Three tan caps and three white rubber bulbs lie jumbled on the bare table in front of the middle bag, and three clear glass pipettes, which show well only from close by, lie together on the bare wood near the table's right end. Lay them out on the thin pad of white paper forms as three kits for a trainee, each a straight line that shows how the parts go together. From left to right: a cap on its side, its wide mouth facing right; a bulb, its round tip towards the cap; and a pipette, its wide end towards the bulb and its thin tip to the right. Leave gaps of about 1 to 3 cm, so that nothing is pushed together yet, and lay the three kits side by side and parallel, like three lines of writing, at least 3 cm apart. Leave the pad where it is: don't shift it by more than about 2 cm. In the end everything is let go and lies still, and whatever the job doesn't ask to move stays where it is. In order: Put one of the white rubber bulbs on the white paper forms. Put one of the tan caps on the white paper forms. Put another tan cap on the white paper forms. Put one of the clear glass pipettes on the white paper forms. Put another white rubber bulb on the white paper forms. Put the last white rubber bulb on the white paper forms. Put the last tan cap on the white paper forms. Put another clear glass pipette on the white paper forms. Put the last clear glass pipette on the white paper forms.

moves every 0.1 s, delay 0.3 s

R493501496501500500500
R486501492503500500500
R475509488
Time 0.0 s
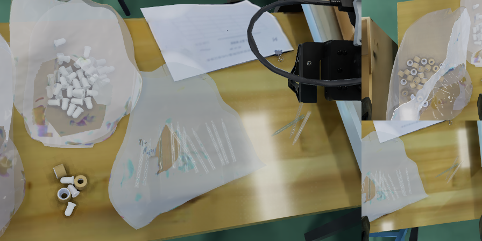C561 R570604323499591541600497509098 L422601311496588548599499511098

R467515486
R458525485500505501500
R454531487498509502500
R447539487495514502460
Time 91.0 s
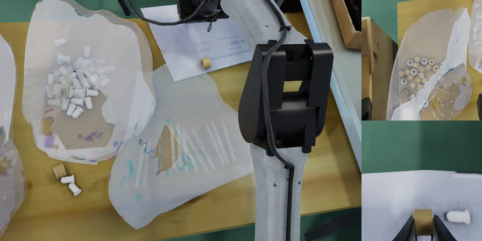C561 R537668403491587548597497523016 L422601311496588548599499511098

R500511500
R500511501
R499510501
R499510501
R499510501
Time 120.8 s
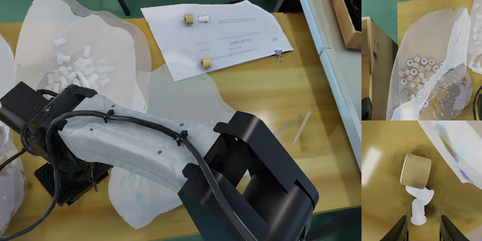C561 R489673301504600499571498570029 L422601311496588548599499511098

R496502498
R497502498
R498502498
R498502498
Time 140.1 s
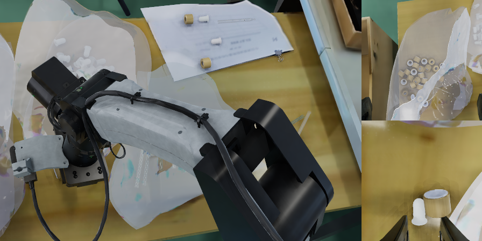C561 R486673306481598495465498594029 L422601311496588548599499511098

hold
hold
hold
R501500501501500500478
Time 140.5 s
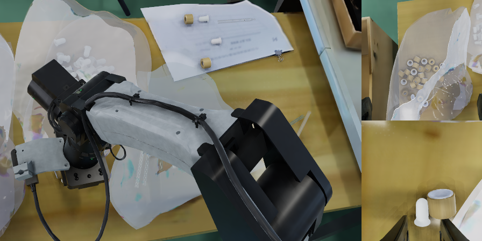C561 R487674306482598495464498593029 L422601311496588548599499511098

R501500500501500500478
R501500500500500500490
hold
hold
hold
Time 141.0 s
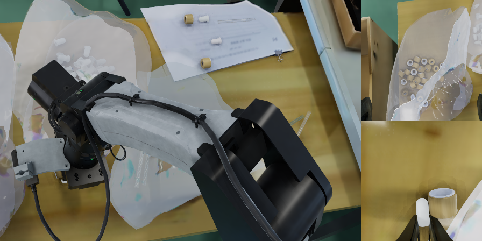C561 R487674306482598495464498593012 L422601311496588548599499511098

R502483505501500501504
R503467509502501503500
R506455508502501503500
R506445508502501505500
R518449507501501504500
R530459506
R544469509
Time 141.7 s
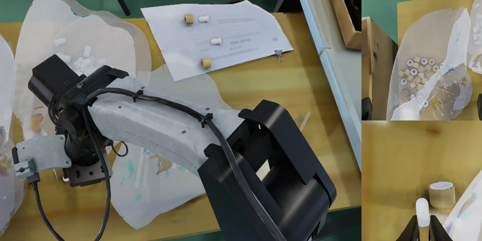C561 R488670307483598495464498593012 L422601311496588548599499511098

R551474512
R559480517500499502500
R563483520501498503500
R563487531502497504500
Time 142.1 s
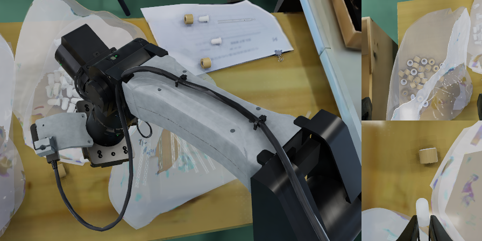C561 R497659312481598497466496594012 L422601311496588548599499511098

R561490541503496504500
R559491551504495504500
R556493558504494505500
R554496561504494505500
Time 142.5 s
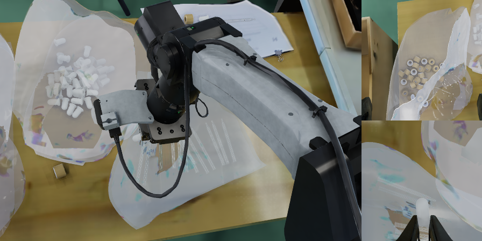C561 R518657322481598499469495595012 L422601311496588548599499511098

R553498560503494505500
R548498556503494504500
R544497553503494504500
R537499544502495504500
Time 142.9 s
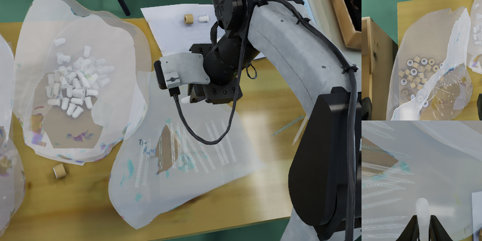C561 R538657344479598504470490595012 L422601311496588548599499511098

R532500539500496504500
R525504530499497504500
R519507524498498504500
R511511514496498504500
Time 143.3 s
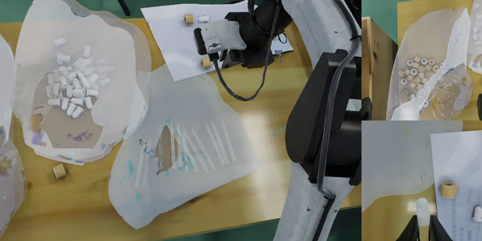C561 R554658365478597509468484593012 L422601311496588548599499511098

R506512510496499504500
R496516504496499504500
R488518500497500503500
R491512499498500502500
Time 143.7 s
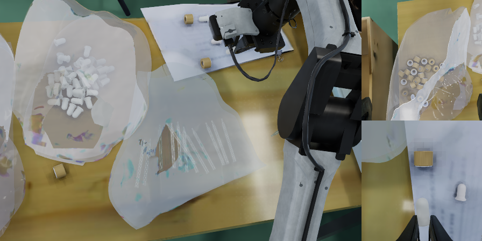C561 R560662376477597510466482592012 L422601311496588548599499511098

R495507499499501500500
R497500501
hold
hold
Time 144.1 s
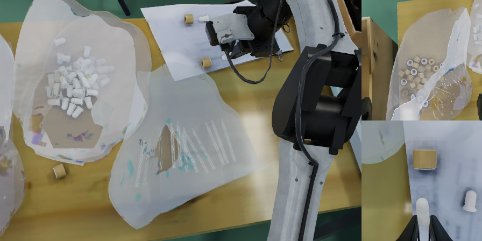C561 R559668377477597507465485592012 L422601311496588548599499511098

R500497499
R500497499
R500497499
R500497499
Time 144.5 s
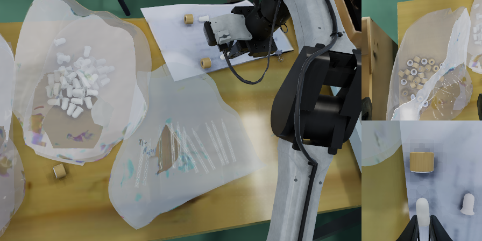C561 R559668377477597508464484592012 L422601311496588548599499511098

R500497499
R500497499
R500498499
R500498499
R500498499
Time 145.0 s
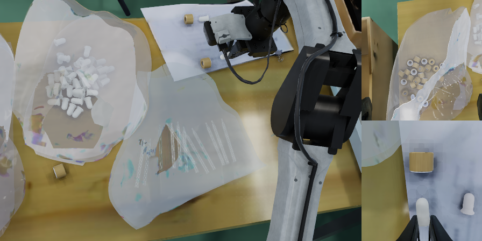C561 R559668377477597508465484592012 L422601311496588548599499511098

R500497499
R500497499
R500497499
R500497499
R500498499
R500497499
R500497499
R500498499
R500498499
R500498499
R500498499
R500497499
R500497499
R497500499498500501500
R495502498496499501500
R495505499497499501500
R495510497497500501500
R496512495497500501500
R498513497
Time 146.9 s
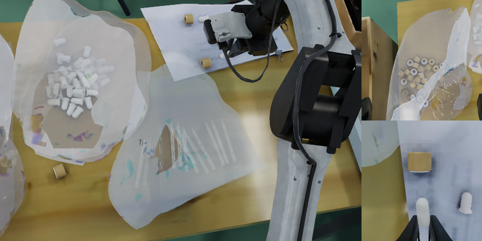C561 R558668378477597508465484592012 L422601311496588548599499511098

R498509501
R499506502
R498505501
R498503501
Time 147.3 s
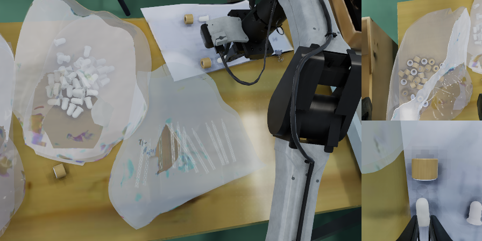C561 R558671376477597505465487593012 L422601311496588548599499511098

R498503501
R498503500
R499502500
R498503500
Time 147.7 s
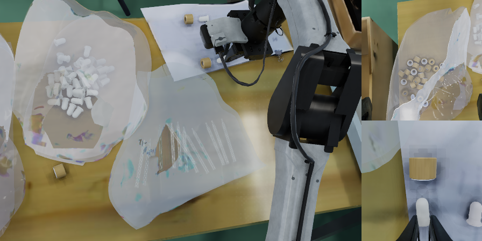C561 R558672377477597505465487593012 L422601311496588548599499511098

R498503500
R498503500
R499503500
R498502500
R498503500
R498503500
R498503500
R498503500
R498503500
R499502500
R499502500
R499502500
R499502500
R499502500
R499503500
R499502500
R499502500
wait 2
R499501500499500500514
R499501500499500500512
R499500500500500500507
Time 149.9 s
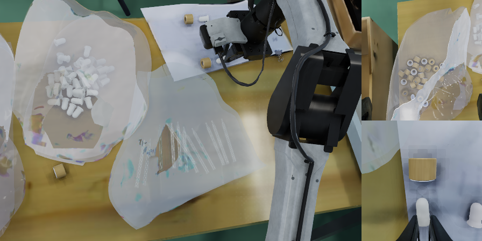C561 R558672377477597505465487593012 L422601311496588548599499511098

R500498499
R500497499
R500497499
R502484498
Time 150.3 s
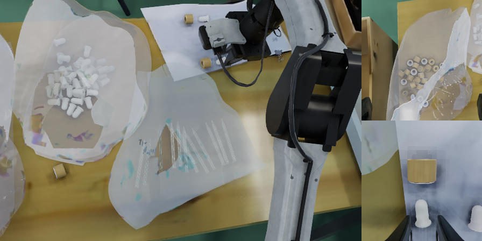C561 R557673377477597505465487593023 L422601311496588548599499511098

R503472496502501500500
R505469497
R507468499
R503456500505500500500
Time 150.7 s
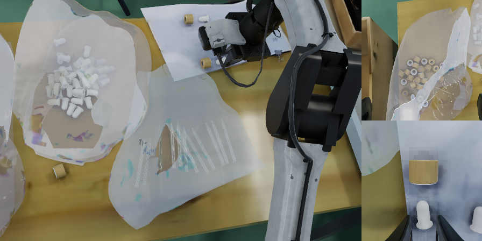C561 R557673377477597504465488593023 L422601311496588548599499511098

R497449498506500500500
R492457490504500500500
R490462485504500500500
R483466477504500499500
